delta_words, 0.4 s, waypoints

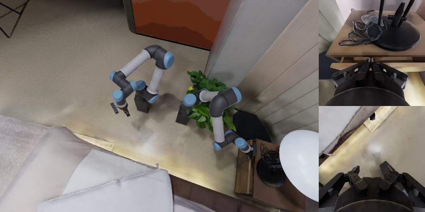R -284 1252 522, 1 100 -1, -53 1 85, 85. L 818 1461 195, 65 72 -22, -31 -1 -95, 1. Camera 1629, 0 91 42, 100 0 0

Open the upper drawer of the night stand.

R right 0 L left 11 down 18 away 5 tipaway 3 tipleft 6 close 1
